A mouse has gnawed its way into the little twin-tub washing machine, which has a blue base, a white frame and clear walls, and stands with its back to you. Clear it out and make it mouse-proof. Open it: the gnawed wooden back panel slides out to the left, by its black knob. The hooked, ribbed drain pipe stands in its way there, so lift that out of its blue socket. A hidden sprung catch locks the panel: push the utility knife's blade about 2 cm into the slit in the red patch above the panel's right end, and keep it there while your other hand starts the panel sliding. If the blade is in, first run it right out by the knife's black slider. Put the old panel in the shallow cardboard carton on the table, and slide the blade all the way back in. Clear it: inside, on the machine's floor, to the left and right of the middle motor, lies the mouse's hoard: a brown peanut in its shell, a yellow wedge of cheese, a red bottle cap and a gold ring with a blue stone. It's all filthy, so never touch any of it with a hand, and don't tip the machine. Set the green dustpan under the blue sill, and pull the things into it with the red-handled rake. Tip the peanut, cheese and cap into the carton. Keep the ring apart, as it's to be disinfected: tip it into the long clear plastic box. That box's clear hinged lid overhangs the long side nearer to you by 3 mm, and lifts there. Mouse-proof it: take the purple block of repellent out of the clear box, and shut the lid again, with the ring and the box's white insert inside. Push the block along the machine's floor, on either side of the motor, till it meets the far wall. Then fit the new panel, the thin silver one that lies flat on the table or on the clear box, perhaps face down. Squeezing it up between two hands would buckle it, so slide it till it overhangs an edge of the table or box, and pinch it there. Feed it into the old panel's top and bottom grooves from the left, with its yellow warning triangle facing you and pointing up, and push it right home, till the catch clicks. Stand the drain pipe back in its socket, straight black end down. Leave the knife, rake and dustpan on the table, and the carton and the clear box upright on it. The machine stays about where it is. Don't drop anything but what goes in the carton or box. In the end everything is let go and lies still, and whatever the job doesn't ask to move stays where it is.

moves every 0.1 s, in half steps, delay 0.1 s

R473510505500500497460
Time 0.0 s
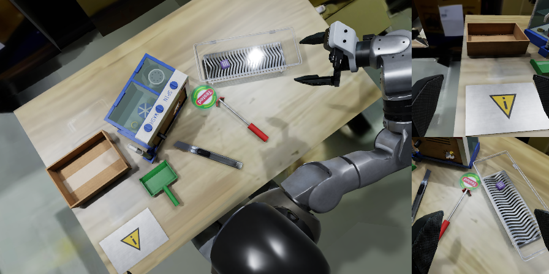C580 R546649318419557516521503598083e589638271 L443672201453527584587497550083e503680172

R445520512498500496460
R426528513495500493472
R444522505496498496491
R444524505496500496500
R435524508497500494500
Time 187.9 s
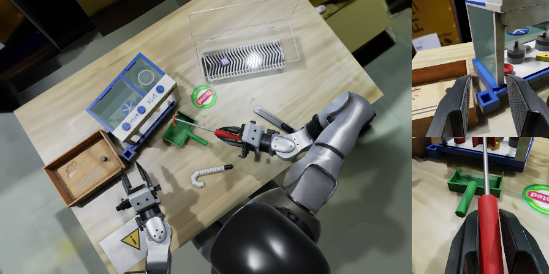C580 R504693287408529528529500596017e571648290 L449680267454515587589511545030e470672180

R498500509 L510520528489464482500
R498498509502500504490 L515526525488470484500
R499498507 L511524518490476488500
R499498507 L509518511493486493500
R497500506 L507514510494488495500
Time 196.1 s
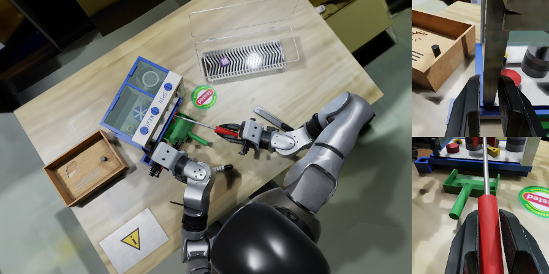C580 R504694289408527528529500596017e571648290 L456689280418534546549500587013e489685214

L523500505
L520500505
L516500506
L516500506
L516500506
L516500506
L516500506
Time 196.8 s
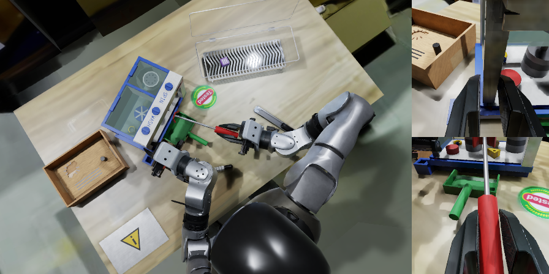C580 R504693289408526528529500596017e571648290 L457689280417534544547501588013e489685215

L514500508
L513500507
L509500505
L509500505
L507500507
L507500507501504499517
L507500507501504499517
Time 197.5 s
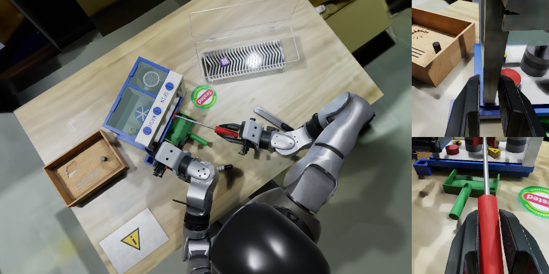C580 R504693289408526528529500596017e571648290 L458689280417534544548501588014e489685215

R501500501500500503490 L506500505501504499513
L497502497
R503500503 L507496487500514500500
L518490478499530499500
L525490476497538489500
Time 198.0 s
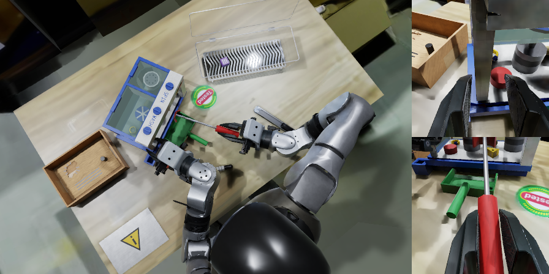C580 R505694290408526528529500596017e571649290 L460688280421534551555501584029e489685214

R500500500 L526492483492540479500
L521496486489538476500e491502483
R501500501 L519498485486538479500e491500489
L511502488488536495500
R501500501 L505504494492536512500
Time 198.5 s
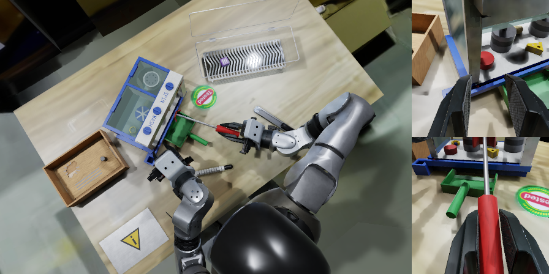C580 R505694290407526528529500596017e571649290 L466686278445545570578497563029e484685207

R501500501 L498506496494534524500
R503500503500500503490 L501504501495534526500
R503500503 L497502500498532528500
R503500503 L496500502498530528500
L496498502498530528500
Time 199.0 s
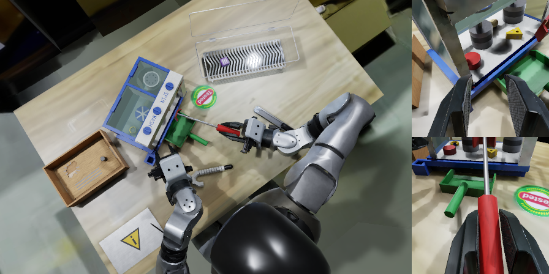C580 R505694290407525528529500596017e572649290 L468687278461541582592514537029e474682201

R501500501 L496498504498530528500
L494498503500530530500
R501502501 L494498503500532530500
R501502501 L494498503500530530500
R503502503 L494496503500530530500
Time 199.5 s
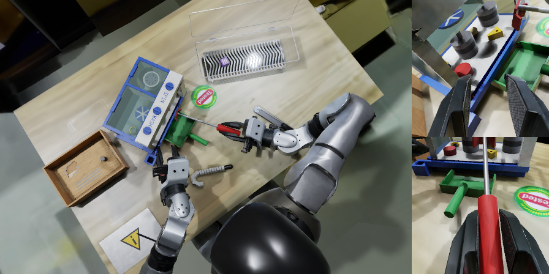C580 R506694291407524528529500596017e572649290 L471688279478537590593534509029e465674196

R501500501500500503490 L496496504498530531500
R503500503 L494496503500530533500
L494498503500530533500
L493498502500530533500
R501500501 L494496503500530533500
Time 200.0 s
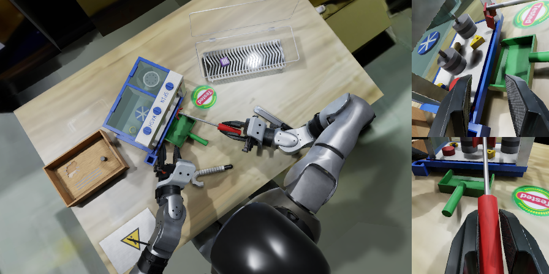C580 R506694291407523528529500596017e572649290 L474689280496536593583554483029e460667195

L494496503500530533500
R503502503 L496496504500530533500
L494496503499530534500
L494496503499530534500
R501500501 L494496503499530534500e492486503
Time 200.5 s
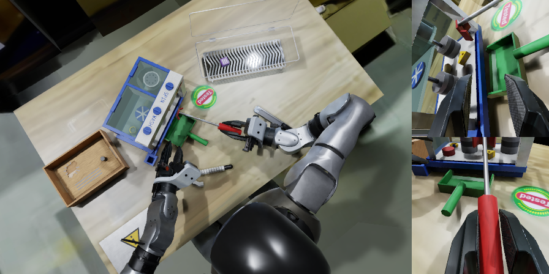C580 R506694291407523528528500596017e572649290 L478689280513540591561569461029e456661196

R503500503499500501490 L496496504499528534500e495488506
R503502503 L493494507500528535500
R503502503 L496490510500528535500
R501502501 L498496509499528534500
R501502501 L500496508499528534500
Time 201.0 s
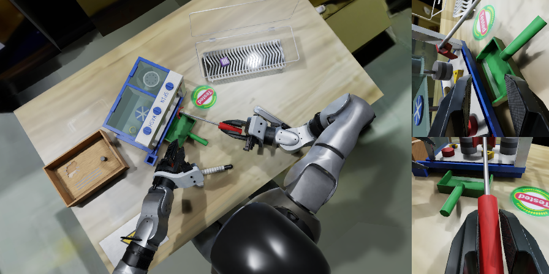C580 R507694292406522527528500596017e572649290 L481690280526548584531578445029e454658199

R503502503500500500490 L499496510499528534500
R504502501 L500496511499528534500
R504502501 L500496511499526534500
L502498510497526533500
R501502501 L500498508497524530500
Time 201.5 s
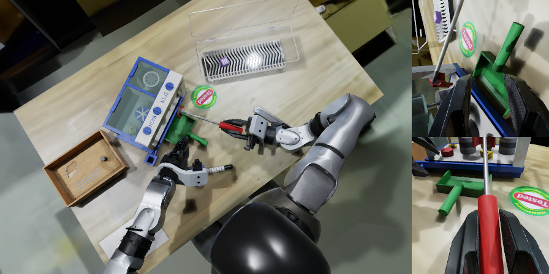C580 R507694292406522527528500596017e572649290 L486692281534559573496578438029e453654205

R501502501500500500490 L495496509498516523500
R501502501 L492494509501510517500
R503502500 L491492510502508513500
L491492510502508513500
L491490510502506513500
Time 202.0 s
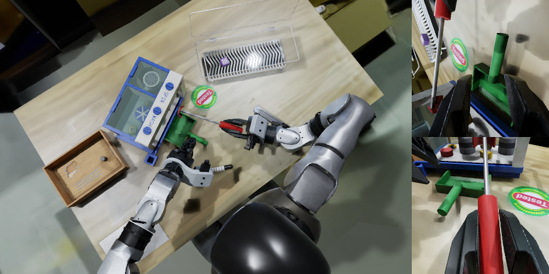C580 R507694293406522527528500596017e572649290 L489694280536568564475573437029e453652210

L492490512502506513500
R501502499 L492490512503504511500
L489488512505502507500e501504501
L484486512504498504500
L484482515507496501500
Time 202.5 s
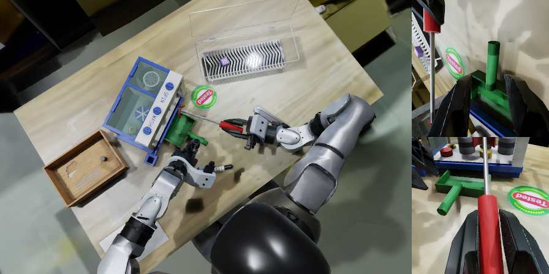C580 R507694293406522528528500596017e572649290 L491695279535572559465569437029e453651212

L481480518508494500500
L482480516508494500500
L482480516508494500500
L484480518508494500500
L484480518508494500500
L482480516508494500500
L482480516508494500500
L482480516508494500500
L482480516508494500500
L482480516508494500500
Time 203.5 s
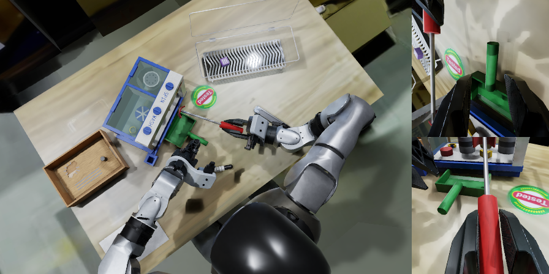C580 R507694292406522527528500596017e572649290 L491695280535572560464569438029e453651212

L485486513506494500500
L489492509
L493496505
L497498503
L497498503
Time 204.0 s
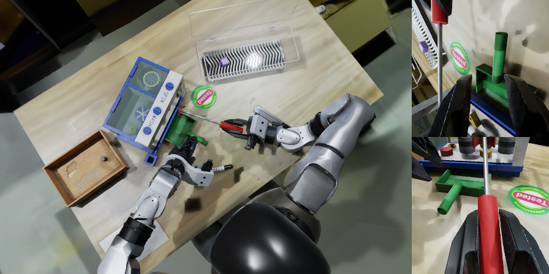C580 R507694292406522527528500596017e572649290 L489693281534570562465571439029e453651212

L497498503
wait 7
L507514504
L512526508
L512532508
L506530505
L504524504
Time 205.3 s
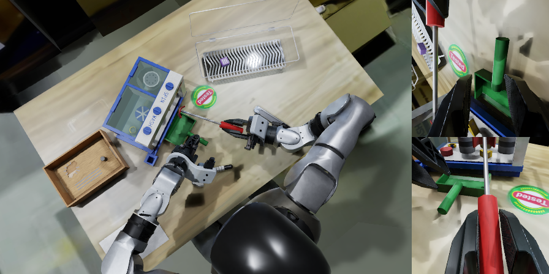C580 R507694292406522527528500596017e572649290 L491696283535570563466572439029e454654214

L504520504
L503518503
L504516501
L504514501
L504514501
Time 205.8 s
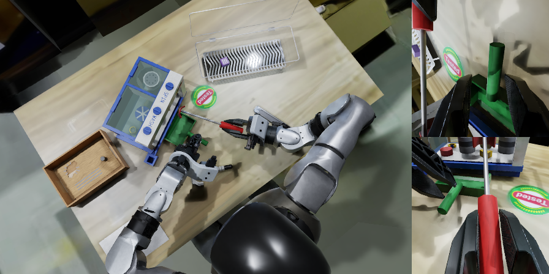C580 R507694292406522527528500596017e572649290 L492700284534570563466571439029e455656215

L504514501
L503510500
L503506500
L501504499
L503504497
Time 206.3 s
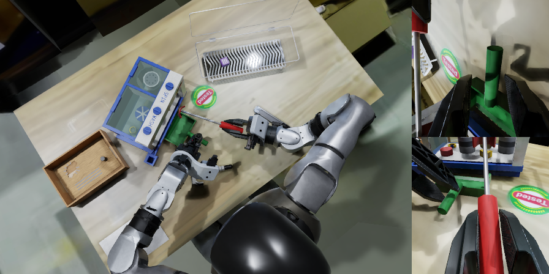C580 R507694292406522527528500596017e572649290 L493702285534570563466571439029e456657216

L503504497
L503504497
L503502497
L503502497
L503502497
L503502497
L503502497
L503502497
L503502497
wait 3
L500500500500500500471
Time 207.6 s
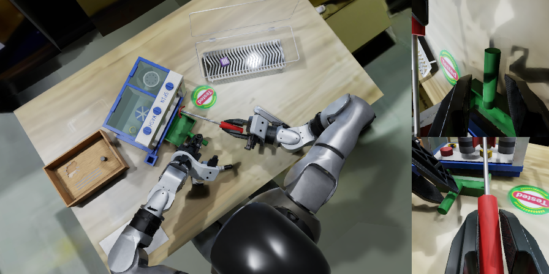C580 R507694292406522527528500596017e572649290 L493702284534570563466571439029e456657216

L500500500500498500471
L500500500500498500485
L500500500500500500488
L497500500500500500488
L497502500500500500488
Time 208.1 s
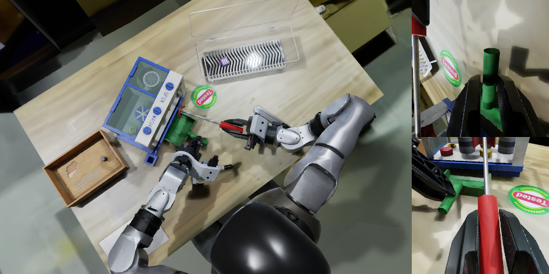C580 R507694292406522527528500596017e572649290 L493702284534570563466571439013e456657216

hold
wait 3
L494500503499496501490
L492500506497492500490
L493500505497494500490
L495498506499492499490
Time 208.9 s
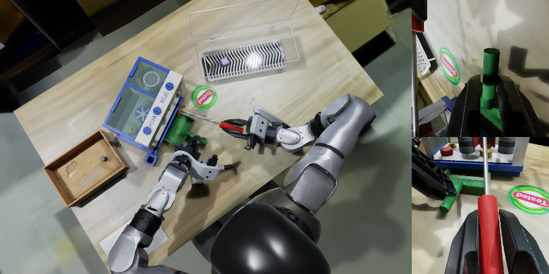C580 R507694292406522527528500596017e572649290 L492702285532570563467571438013e456657216

L493498507499492499490
L495498506499492499490
L499498504
L497498503
hold
